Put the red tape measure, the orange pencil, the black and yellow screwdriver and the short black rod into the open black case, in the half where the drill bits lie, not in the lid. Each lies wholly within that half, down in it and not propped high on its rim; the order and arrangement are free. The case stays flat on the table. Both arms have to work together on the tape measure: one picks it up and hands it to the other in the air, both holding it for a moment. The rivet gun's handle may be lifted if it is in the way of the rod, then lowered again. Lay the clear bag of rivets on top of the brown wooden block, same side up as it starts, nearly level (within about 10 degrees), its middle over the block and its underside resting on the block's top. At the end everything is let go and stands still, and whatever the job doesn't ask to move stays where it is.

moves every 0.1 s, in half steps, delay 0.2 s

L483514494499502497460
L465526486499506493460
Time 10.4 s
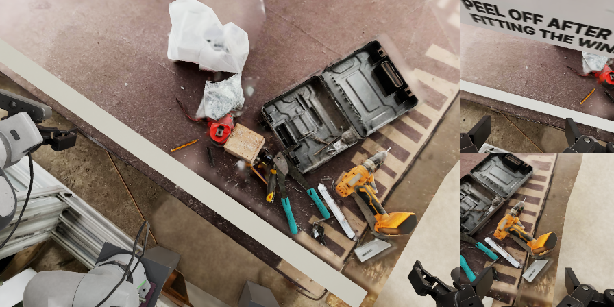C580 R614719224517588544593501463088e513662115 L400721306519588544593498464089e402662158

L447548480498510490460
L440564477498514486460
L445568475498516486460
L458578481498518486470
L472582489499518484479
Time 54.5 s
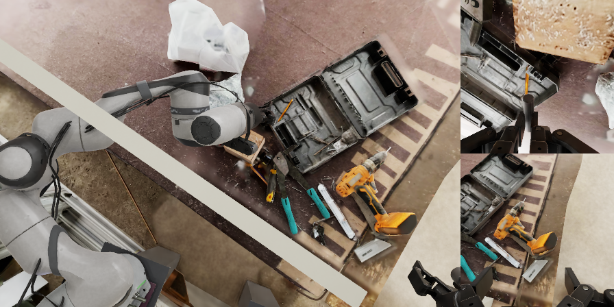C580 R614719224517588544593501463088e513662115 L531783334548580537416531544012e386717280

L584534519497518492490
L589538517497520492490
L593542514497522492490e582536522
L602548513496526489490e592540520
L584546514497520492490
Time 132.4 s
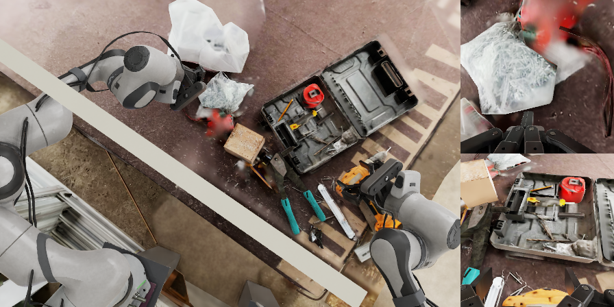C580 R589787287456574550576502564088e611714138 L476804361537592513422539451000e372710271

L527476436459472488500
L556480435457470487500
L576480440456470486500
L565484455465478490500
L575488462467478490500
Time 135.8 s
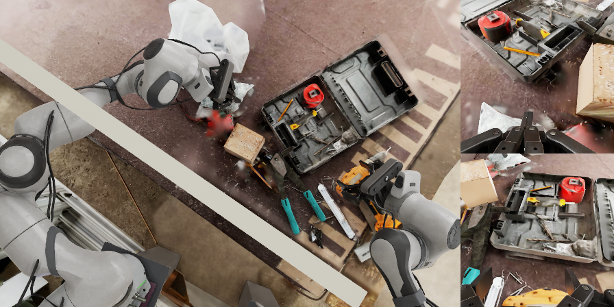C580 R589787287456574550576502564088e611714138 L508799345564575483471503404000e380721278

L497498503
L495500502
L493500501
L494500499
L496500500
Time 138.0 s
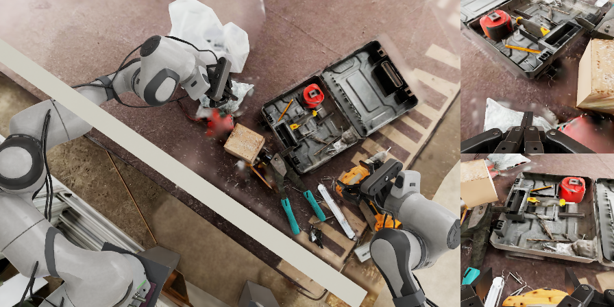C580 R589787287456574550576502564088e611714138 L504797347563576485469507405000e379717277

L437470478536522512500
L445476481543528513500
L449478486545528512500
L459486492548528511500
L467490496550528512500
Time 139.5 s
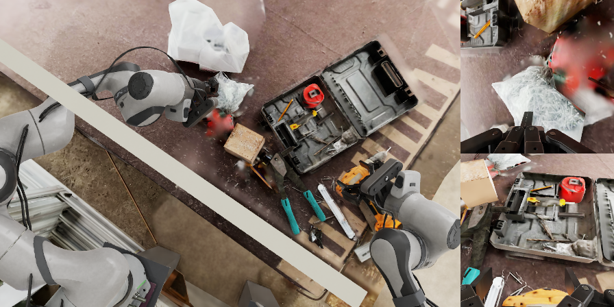C580 R589787287456574550576502564088e611714138 L491796350548584524427554458000e371705269

L542512539550526512500
L544510542549524509500
L545504540547524508500e533530528
L543500540543522507500
L535498534534516502500
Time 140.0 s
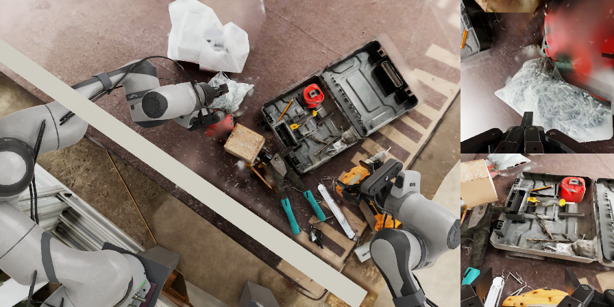C580 R589787287456574550576502564088e611714138 L497800355548579539417555491000e377706274

L533498528525512498500
L530498525518508495500
L527498523513506495500
L528498521513506495500
L528496521513506495500
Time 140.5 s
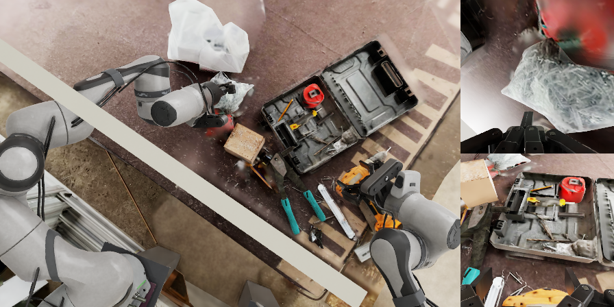C580 R589787287456574550576502564088e611714138 L502799360548573548414549510000e382707276

L528496520513506495500
L525496518511506494500
L520498514508504493500
L517500510506502492500
L514502508503500493500
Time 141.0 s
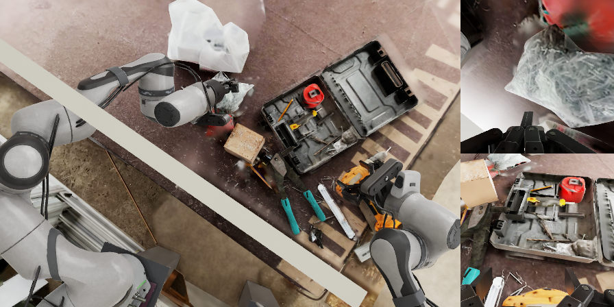C580 R589787287456574550576502564088e611714138 L504798362549571551413547517000e383709277

L513502506503500493500
L513502506502500492500
L513500506502500492500
L511500505502500492500
L511500505502500492500
L511502505502500492500
L511502505502500492500
L511502505501500494500
L511502505501500494500
L511502505501500494500
L521516516501500494500
L531530528501500494500
L541544536501500494500
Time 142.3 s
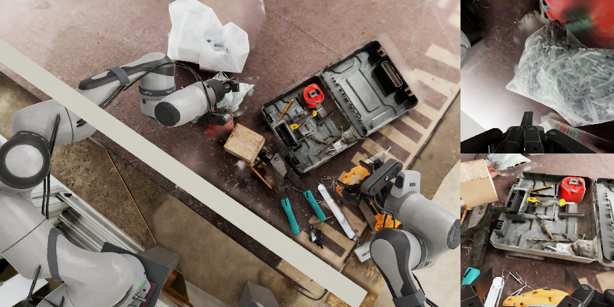C580 R589787287456574550576502564088e611714138 L505798363549570552414547518000e384710278

L548554539502500495500
L546552539502502495500
L541548536502502495500
L532538532502502495500
L522530528
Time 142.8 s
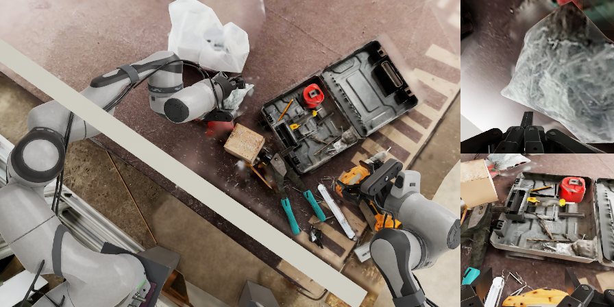C580 R589787287456574550576502564088e611714138 L510805368549570552414548518000e389716281

L515518520
L509510513
L510508483490492493500
L514506456476484489500
L512508431465476486500
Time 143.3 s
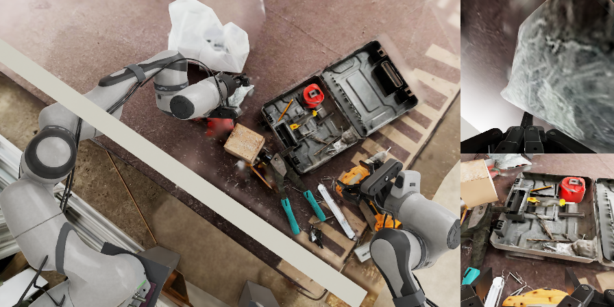C580 R589787287456574550577502564088e611714138 L513809371550569552414549518000e393721283

L508508411456470486500
L496510399451468486500
L480512394450466488500
L467514395450466488500
L457514397450466490500
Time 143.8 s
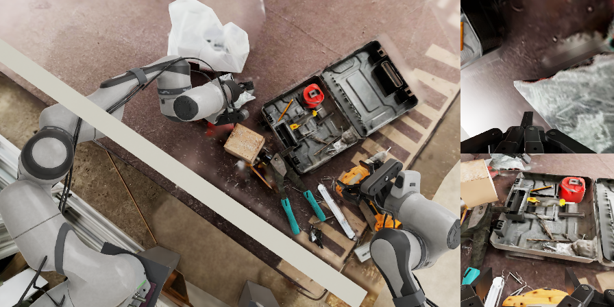C580 R589787287456574550577502564088e611714138 L517808362551574544419558497000e391721283

L448514402449466492500
L444514406449468492500
L437508416451468493500
L432504423451466493500
L428500432451466493500
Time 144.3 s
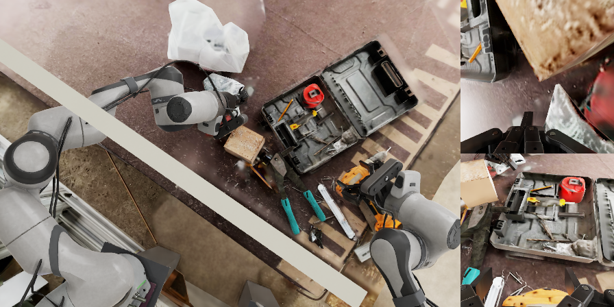C580 R589787287456574550577502564088e611714138 L513810348551580530428559465000e383719279

L425498437451466493500
L426498444451468491500
L428496452451468491500
L432492460452468489500
L439488465453470487500
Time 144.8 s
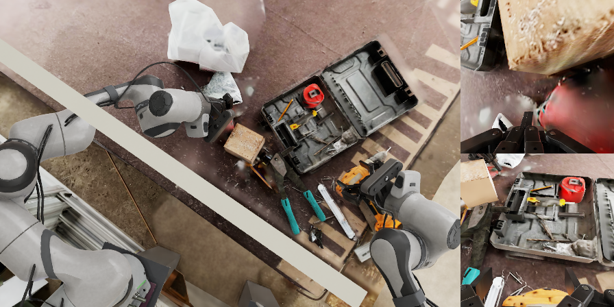C580 R589787287456574550577502564088e611714138 L501811339553583516441549436000e373719274

L444488472451470486500
L450490479450472484500
L456490486451472482500
L459490494454472481500e461538469
L464492506454474481500e471536476
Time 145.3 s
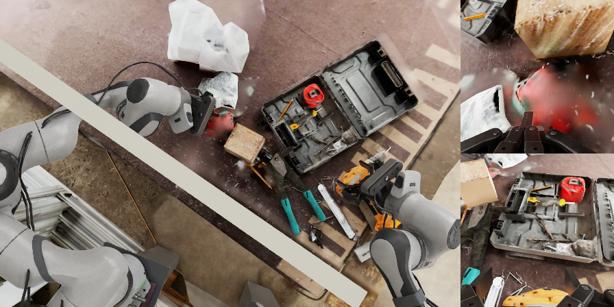C580 R589787287456574550577502564088e611714138 L489811337556583503459531414000e364720267

L466492513454474481500
L470492522455474484500
L473492525453474483500
L481474518466482487500e494518495
L489454510478490490500e491498491
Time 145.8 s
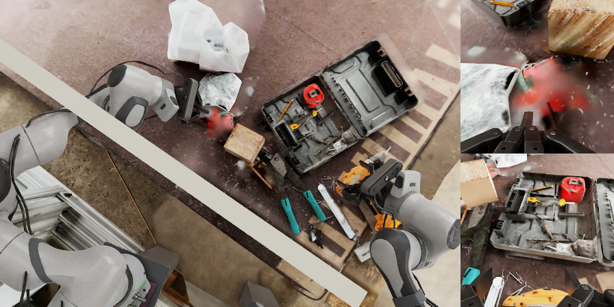C580 R589787287456574550577502564088e611714138 L481811340564577492479508403000e360723264

L494438499488496492500
L494426493494500495500
L488434483485490495540
L481448474474480495540e477470474
L478462466463470494540e473472468
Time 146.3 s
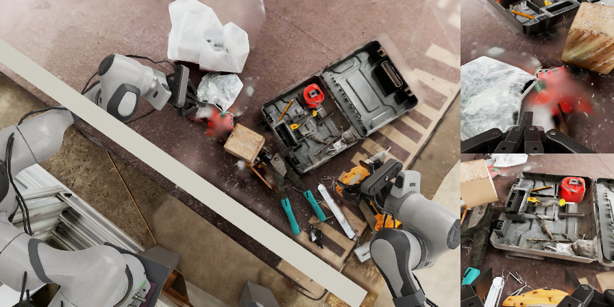C580 R589787287456574550577502564088e611714138 L479805344569572490487498401002e359724263

L477468463459466492540
L478472466458462492540
L479474469458460492532
L479476473458460490523
L480478476458460490514
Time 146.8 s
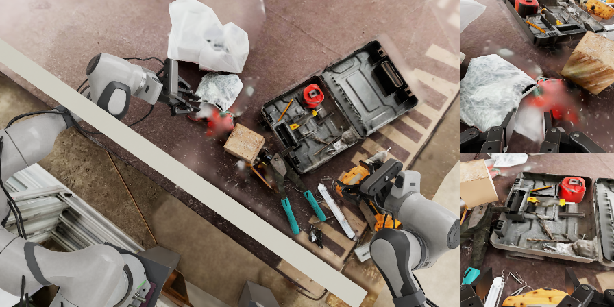C580 R589787287456574550576502564088e611714138 L475800342575566489504479402044e356721259

L480480477458460490505
L481480478458460492500
L482480481458460492500e476480465
L482480481458460492500
L481482483459460492500
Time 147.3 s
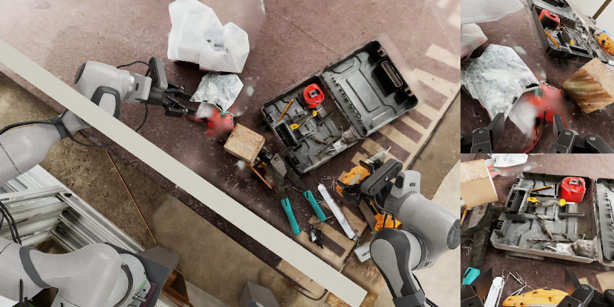C580 R589787287456574550577502564088e611714138 L471798342581558493525455414062e352721254

L481484485459460492500
L482484485458460492500
L483484484458460490500
L490486482470472493500
L492486483470472493500
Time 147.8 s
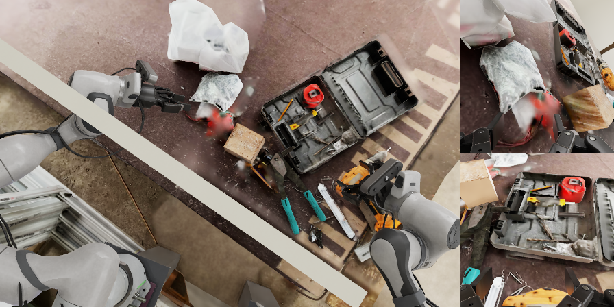C580 R589787287456574550577502564088e611714138 L466797343585553501541435436062e349720250

L492486483467470491500
L492488488460464491500
L491488487458462490500
L495488482470472493500
L500488480482484496500
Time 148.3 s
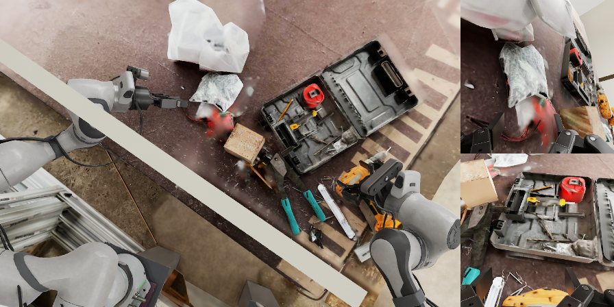C580 R589787287456574550577502564088e611714138 L464797344587549509548422460062e347719248

L504486477490494498500
L506484481492498498500
L506484481494498499500
L508484482
L508484482
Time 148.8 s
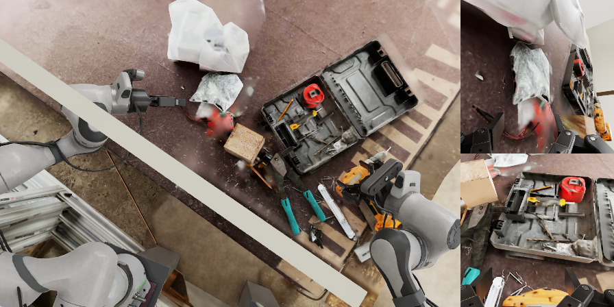C580 R589787287456574550577502564088e611714138 L462797344587548513550418471062e347718246

L508484482
L508484482
L508484482
L507486485
L504486491
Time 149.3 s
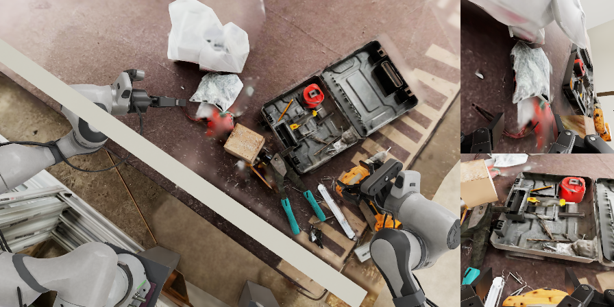C580 R589787287456574550577502564088e611714138 L463797343587548512550418473062e347718246

L502488496
L500492500
L502492501
L502494501
L502494501
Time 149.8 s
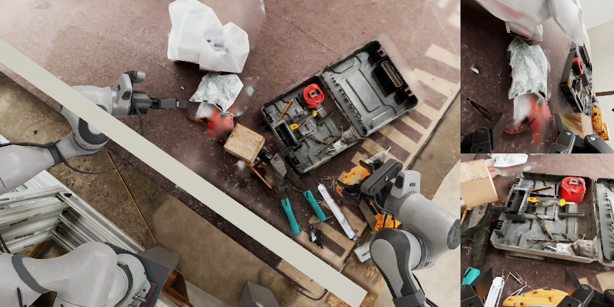C580 R589787287456574550577502564088e611714138 L463796342587549512550418473062e346716246

L502496501
L502496501
L500496500
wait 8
L501504503495498498513
L503508503489498495513
L504516511480494491510
L507526519473494488500
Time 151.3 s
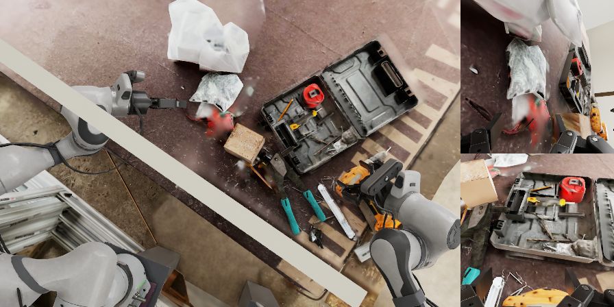C580 R589787287456574550577502564088e611714138 L463796342587548512550417475070e346717245

L512536532467494485500
L518544541464492482500
L530544549466494482500
L541542550469494481500
L536534536480498486500
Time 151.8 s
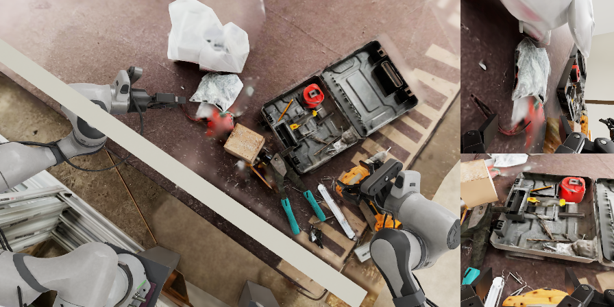C580 R589787287456574550577502564088e611714138 L463798344589544510545411492075e347719248

L526526525486500492500e522536534
L524520515494502495500
L524516511495502496500
L529516509
L533516509e522508530
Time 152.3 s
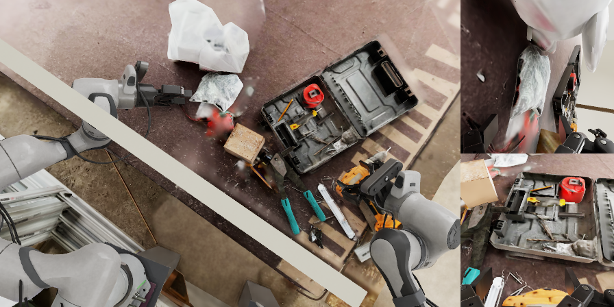C580 R589787287456574550577502564088e611714138 L468801349591540509540408503075e351724254

L539516511e525506531
L538516513
L529518513
L523518513
L518518513
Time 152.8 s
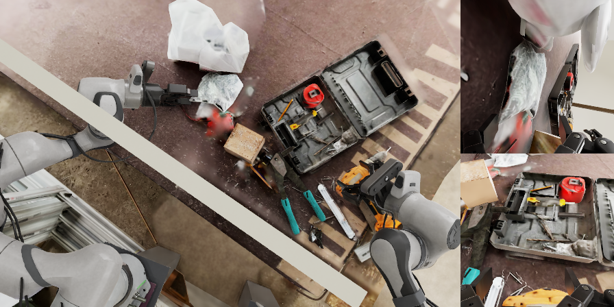C580 R589787287456574550577502564088e611714138 L474800349592538507538408505075e353724256

L518518513
L517518512
L520518514e521498525
L523518513e523496526
L518518513
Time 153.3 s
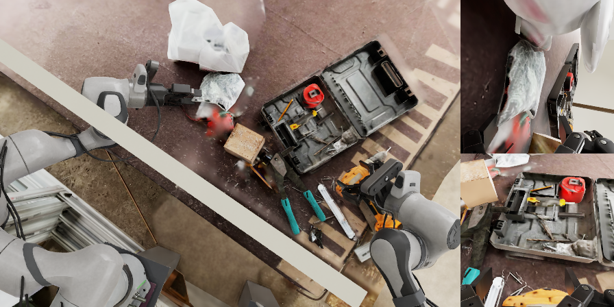C580 R589787287456574550577502564088e611714138 L477800349592538507538408505075e354724258

L513518510505504504500
L506518511505504504500
L499518511506502505500
L500518509506502505500
L500518509505502504500
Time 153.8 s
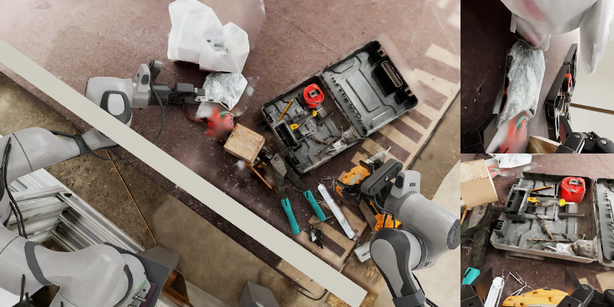C580 R589787287456574550577502564088e611714138 L479801349592537507537407506075e356724260

L501518507505504504500
L501518507505504504500
L501518507505504504500
L501518507505504504500
L501516507505504504500
L502516505505504504500
L501512503
L497508501
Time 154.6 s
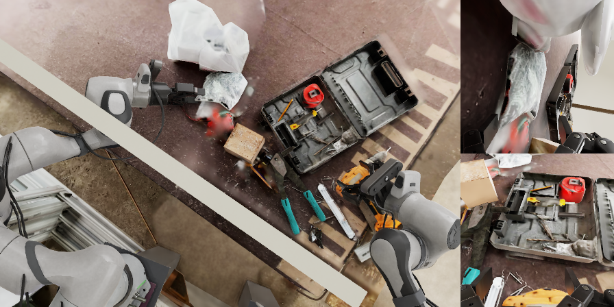C580 R589787287456574550577502564088e611714138 L479801350592538508538407505075e356724260

L496508500
L496506500
L496506498
L496506498
L498506499
L498506499
L499506497
L499506497
L499506497
L499508497
L499510497
L501510498
L504508500
L506506501
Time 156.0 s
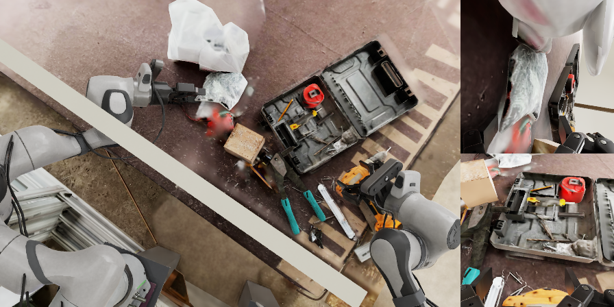C580 R589787287456574550577502564088e611714138 L479802350592539507539408503075e357724261

L508506502
L507506503
L504506502
L501506503500500500460
L499506502500498500460
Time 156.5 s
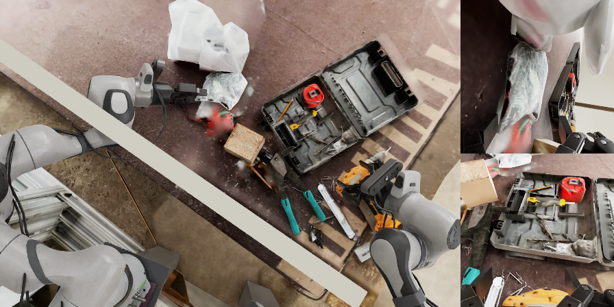C580 R589787287456574550577502564088e611714138 L480803350592539507539408503075e358724262

L499506502500498500460e505494504
L501504503500498500460e505494504
L501502503502500501460
L503500503501500503460
L503498503502500501467
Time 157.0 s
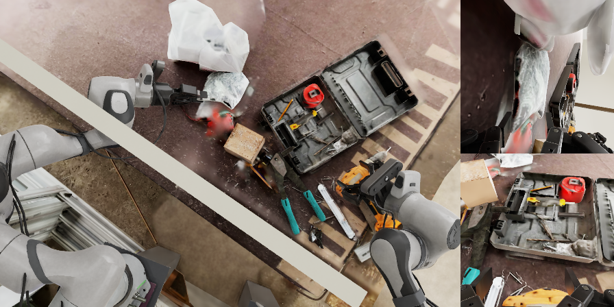C580 R589787287456574550577502564088e611714138 L480803350592539507538408504039e358724262

L503498503502500501476
L503498503502500501481
L503498503502500501481
L503498503502500501481
L503498503
L503498503
L503498503
hold
L485496489500498496490
L469492472500498491490
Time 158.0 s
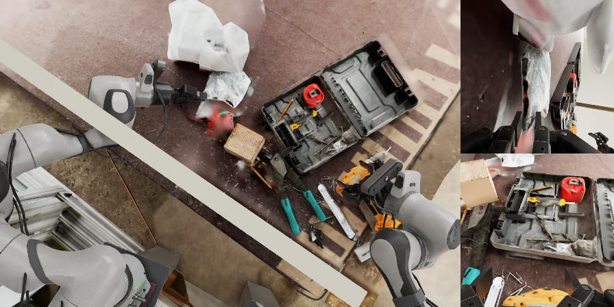C580 R589787287456574550577502564088e611714138 L480803350592539507539408503019e358723262

L464476453500500487490
L463458432501500483490
L480436423501500478490
L502414419501502474490
L517394433502502472490
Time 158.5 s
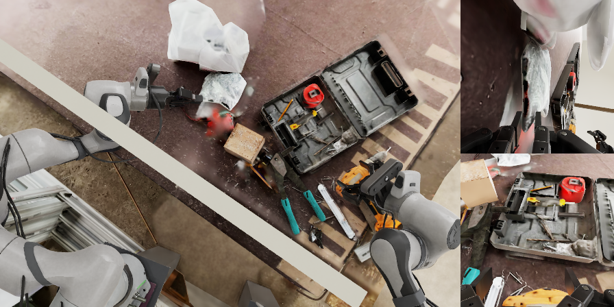C580 R589787287456574550577502564088e611714138 L476803347592538508537407503019e355723259

L527384446503502470490
L522404466505502476490
L514430478505500480490
L508452486503500484490
L506462492502500486490
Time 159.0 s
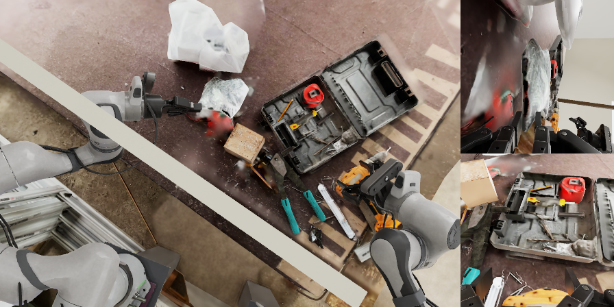C580 R589787287456574550577502564088e611714138 L478792337595529507529404503019e349722251

L505464494502500486490
L505464494502500486490
L505464494502500486490
L505464494502500486490
L504464495502500486490
L502468495502500486490
L502476495502500490490
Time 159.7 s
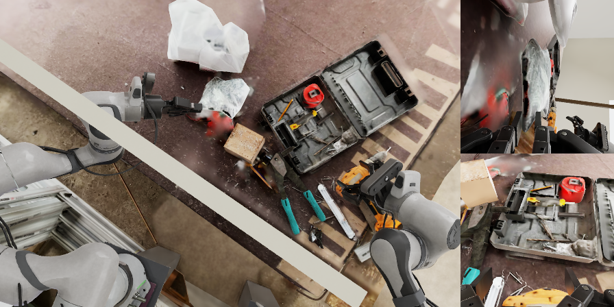C580 R589787287456574550577502564088e611714138 L478790337596528507528404503019e348722250

L502484495502500492490e493508490
L502486495
L502486495
L502488496
L502490496
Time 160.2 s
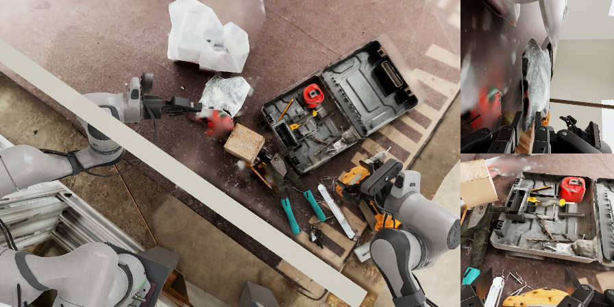C580 R589787287456574550577502564088e611714138 L478788337597524508523403503019e347724248

L502490496
L501490494
L500490496
L500492496
L500492496
L500492496
L500492496
L500494496
L499496497
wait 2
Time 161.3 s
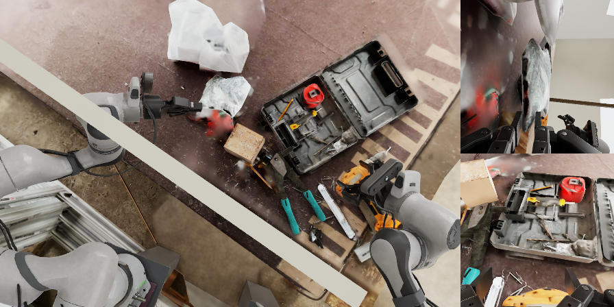C580 R589787287456574550577502564088e611714138 L478786336597523508522403502019e347724248

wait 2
L511498476501508503490
L522494453501516503490
L531494428502526505490
L535498413503532508490
L531504417504530511490
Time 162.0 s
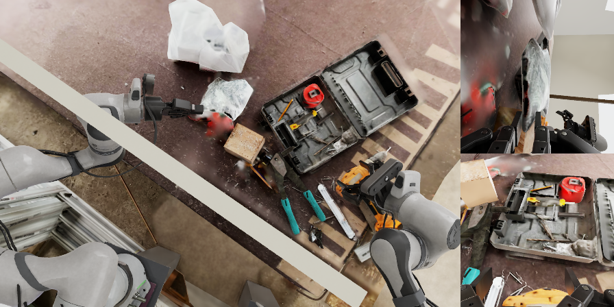C580 R589787287456574550577502564088e611714138 L480785333598521504521402501019e347724248

L530512415506532516490
L530516419506532516490
L524518434506528516490
L522520442506524516490
L518522451504520515490
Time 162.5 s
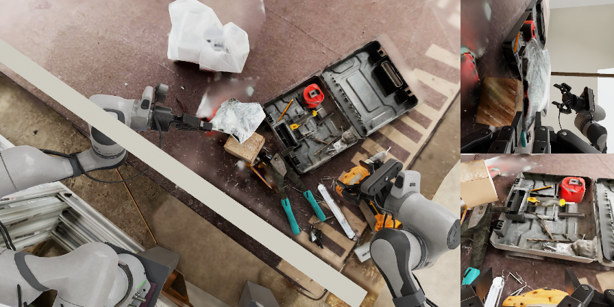C580 R589787287456574550577502564088e611714138 L487782318597520487520402496019e348721249

L514522456504518515490
L510522465502514514490
L506528472503510512490
L503530479503506512490
L500534480503504512490
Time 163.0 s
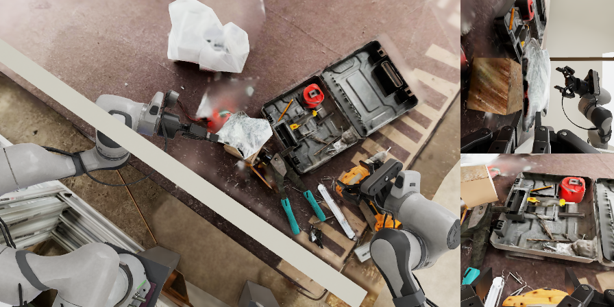C580 R589787287456574550577502564088e611714138 L491782310595522478521403492019e349718251

L500536485503504512490
L498542490503502512490
L495548496503502512490
L496548498503502512490
L497544501504500511490
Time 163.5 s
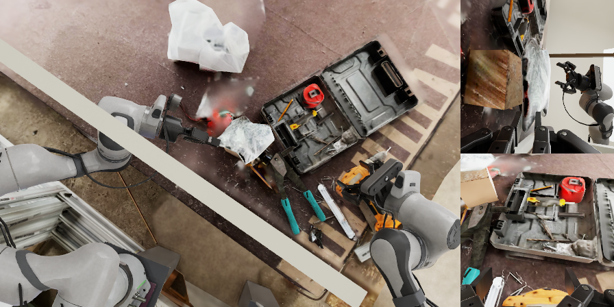C580 R589787287456574550577502564088e611714138 L492783307594523476521403492019e349718251

L498536504504500511490
L498532505502500510490
L499530506502500510490
L499530506502500510490
L499530506502500510490
